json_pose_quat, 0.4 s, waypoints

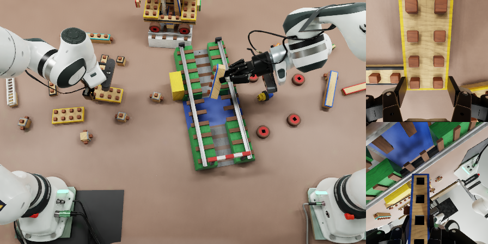R 400 -115 181, -15 92 -35, -85 6 52, 32. L 420 397 41, -1 14 -99, -99 11 2, 62. Camera -93 19 1035, 35 1 -94, 0 -100 -1
{"right": {"position": [0.400, -0.115, 0.181], "rotation": [0.228, -0.447, 0.691, 0.521], "gripper": 0.032}, "left": {"position": [0.420, 0.397, 0.041], "rotation": [0.045, -0.665, 0.743, 0.056], "gripper": 0.062}}

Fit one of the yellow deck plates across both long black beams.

{"right": {"rotation": [0.227, -0.447, 0.691, 0.521], "gripper": 0.000}, "left": {"position": [0.418, 0.374, 0.071], "rotation": [0.048, -0.665, 0.744, 0.051], "gripper": 0.069}}
